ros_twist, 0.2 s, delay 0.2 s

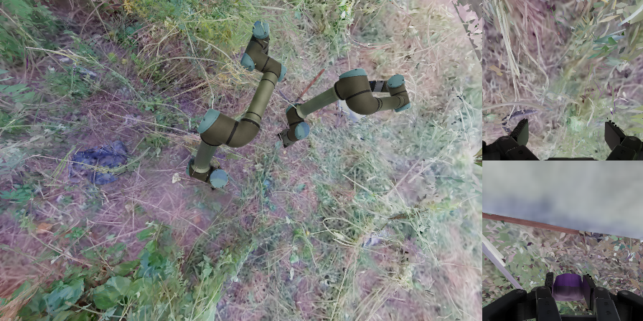R 128 -832 294, 58 41 -70, -55 83 3, 36. L 508 -225 346, 0 -42 -91, 100 0 0, 87. Camera 64 443 1243, -3 -26 -97, -48 -84 24

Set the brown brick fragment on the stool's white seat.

right_twist: {linear: {x: -0.191, y: -0.007, z: -0.005}, angular: {x: 0.00, y: -0.12, z: -0.29}}
right_gripper: {position: 0.000}
left_twist: {linear: {x: 0.000, y: 0.000, z: 0.000}, angular: {x: 0.00, y: 0.00, z: 0.00}}
left_gripper: {position: 0.088}
